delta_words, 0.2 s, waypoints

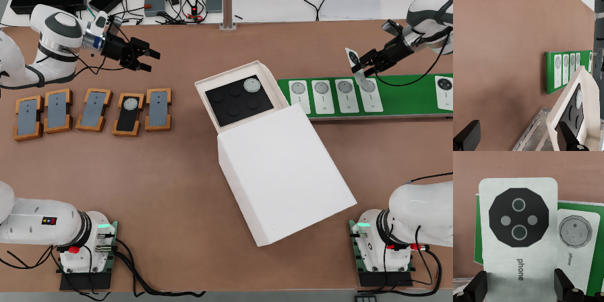R 479 848 624, -54 84 -3, 83 54 14, 73. L -267 778 622, 81 58 1, 58 -81 -2, 81. Camera 1047, -2 94 35, 100 2 0

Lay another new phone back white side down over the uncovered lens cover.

R left 86 up 44 near 12 tipnear 2 cw 1 tipleft 9 close 10 L right 36 up 46 away 1 tipnear 1 tipright 12 close 1
